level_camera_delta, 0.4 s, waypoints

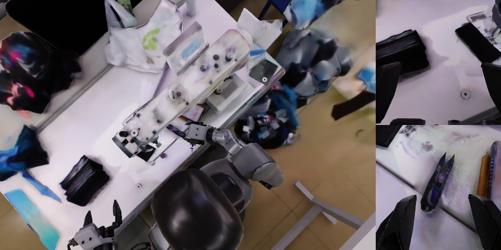R -4 744 24, -79 60 13, 19 3 98, 51. L -267 602 -224, -30 59 75, 92 -1 38, 82. Camera 792, 0 100 7, 100 0 0

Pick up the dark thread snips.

R487506493503499499499
